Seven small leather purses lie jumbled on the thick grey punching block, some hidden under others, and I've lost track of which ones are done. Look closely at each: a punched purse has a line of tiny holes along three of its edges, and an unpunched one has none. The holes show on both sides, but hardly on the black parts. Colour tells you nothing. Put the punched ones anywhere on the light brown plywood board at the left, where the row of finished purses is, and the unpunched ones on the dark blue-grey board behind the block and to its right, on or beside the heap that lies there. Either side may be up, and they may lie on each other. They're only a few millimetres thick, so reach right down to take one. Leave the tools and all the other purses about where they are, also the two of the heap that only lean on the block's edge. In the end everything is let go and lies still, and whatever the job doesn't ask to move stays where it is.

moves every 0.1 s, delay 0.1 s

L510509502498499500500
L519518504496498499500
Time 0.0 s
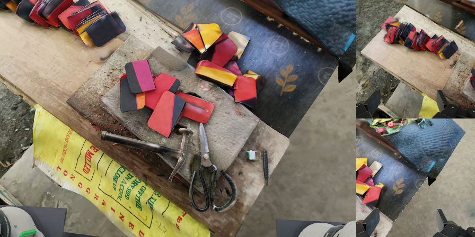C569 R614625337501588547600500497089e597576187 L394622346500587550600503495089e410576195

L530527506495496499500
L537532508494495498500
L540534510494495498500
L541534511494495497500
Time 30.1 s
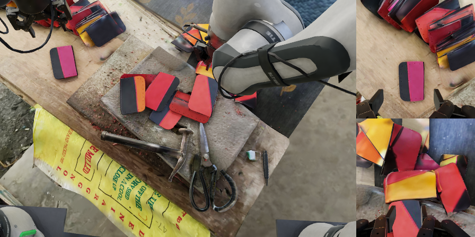C569 R536696364502600509590502457045e589557284 L419694388500600500596500527081e402557293

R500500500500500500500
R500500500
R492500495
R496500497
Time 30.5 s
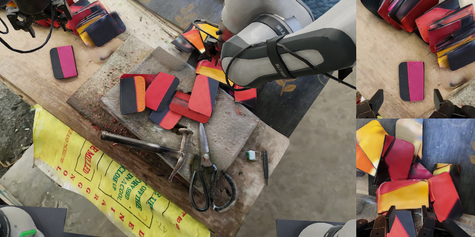C569 R539696366502600509590502457045e590557284 L419694388500600500596500527081e402557293

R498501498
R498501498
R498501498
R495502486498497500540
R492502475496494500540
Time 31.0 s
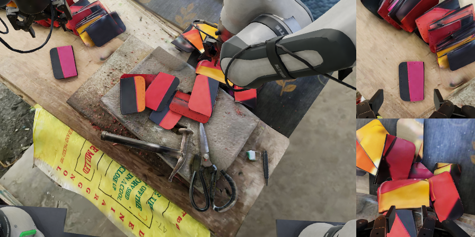C569 R539696366502600509591502458047e590557284 L419694388500600500596500527081e402557293

R493501476496494501540
R493500474496492501530
R495499475496491500521
R496499475496491500512
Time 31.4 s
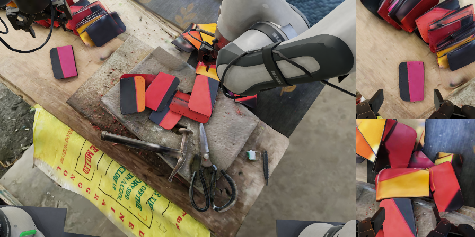C569 R536698359501600505593501462085e589556282 L419694388500600500596500527081e402557293

R497498481497493500500
R498498483497494500500
R499498485497494500500
R499498486497494500500
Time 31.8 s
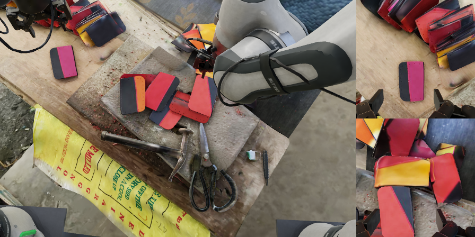C569 R535698354500600503594501467087e588555280 L419694388500600500596500527081e402557293

R499498486497495500500
R499498487498495500500
R499498487498495500500
R499498487497495500500
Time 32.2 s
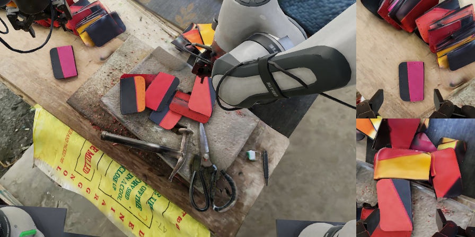C569 R534698351500600502595501470087e588554278 L419694388500600500596500527081e402557293

R499498491498496500500
R500498494498496500500
R501498496498497499500
R501498497498497500500
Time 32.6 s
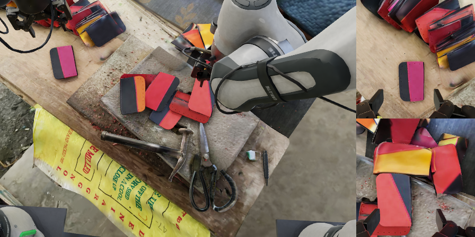C569 R534698349500600501596501472087e588554277 L419694388500600500596500527081e402557293

R501498497
R501498497
R501498498
R501498499
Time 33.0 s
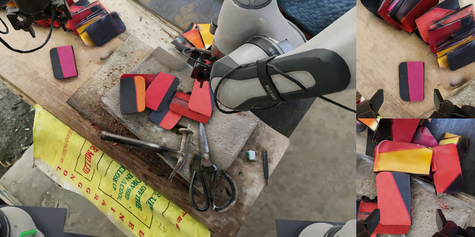C569 R534698349500600500596500474087e588554277 L419694388500600500596500527081e402557293

hold
hold
hold
hold
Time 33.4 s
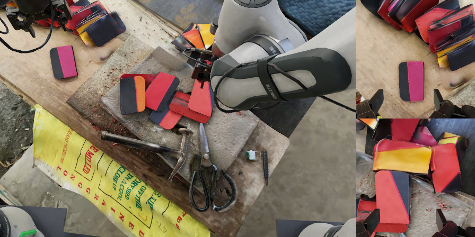C569 R534697349500600499597500474087e588554278 L419694388500600500596500527081e402557293

hold
R491506509
R483513516500499502500
R484514515
R482522516
R483527515500500502500
R483529516500500502500
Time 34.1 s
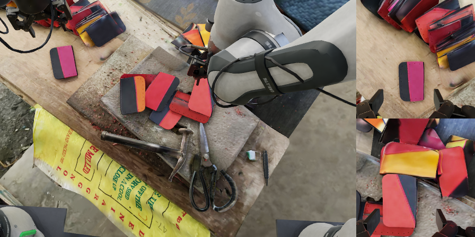C569 R531699352498600499597501476087e588556282 L419694388500600500596500527081e402557293

R486525513
R489525510
R491523508
R492522507
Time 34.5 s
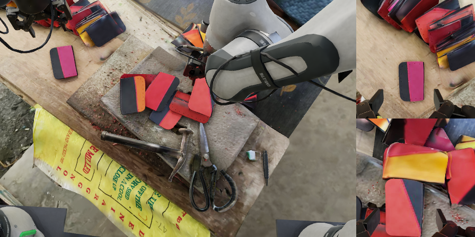C569 R529704353497600497597503477087e588559288 L419694388500600500596500527081e402557293

R493521506
R493521506
R494520506
R494520506
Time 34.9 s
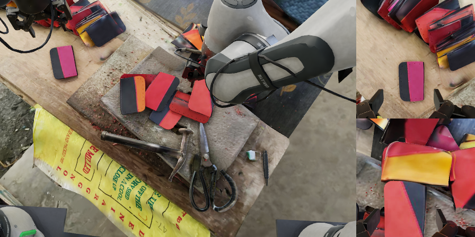C569 R528708354497600497597503477087e588561291 L419694388500600500596500527081e402557293

R494518506
R495516505
R495513505
R495511505
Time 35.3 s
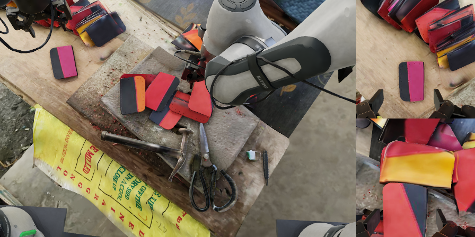C569 R528710354496600497597503477087e588562293 L419694388500600500596500527081e402557293

R495510505
R496510505
R496510503
R497507502
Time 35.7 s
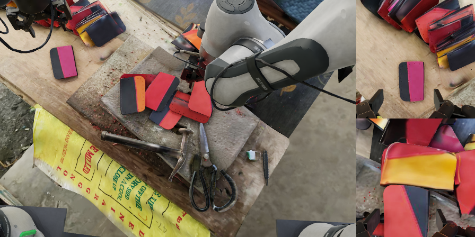C569 R527711355497600499597503476087e587563294 L419694388500600500596500527081e402557293

R499504501
hold
hold
R501498500
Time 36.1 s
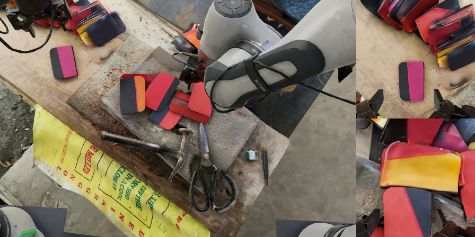C569 R527713355496600499597503476087e587564295 L419694388500600500596500527081e402557293

R500498500
R501498499
R501498499
R501498499
R501498499
R501498499
R501498499
R501498499
R501498499
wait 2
R501500498
R501500498
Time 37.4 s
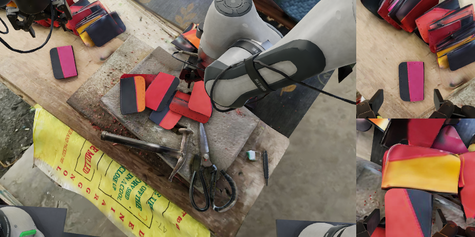C569 R527712356496600499597503476087e587564295 L419694388500600500596500527081e402557293

R501501497
R501500497500500500460
R501500498500500500460
R500500499500500500460
R500500500500500501469
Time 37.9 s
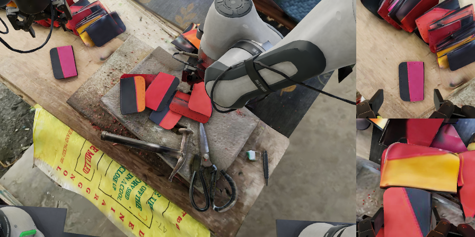C569 R527712355497600499597503476068e587564295 L419694388500600500596500527081e402557293

R499500500500500501476
R499500500500500501477
R499500500500500501477
hold
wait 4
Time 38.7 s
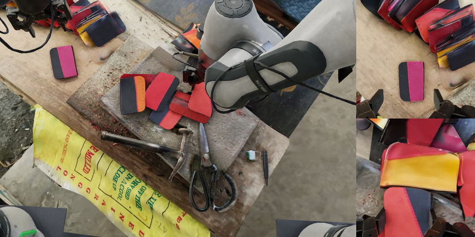C569 R527712355496600499597503476067e587564295 L419694388500600500596500527081e402557293

hold
hold
hold
R501487500
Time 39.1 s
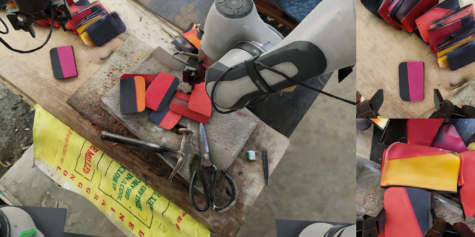C569 R527712355496600500597504476067e587563294 L419694388500600500596500527081e402557293

R501473501
R515459509
R529449516500499497490
R541458522500499496490
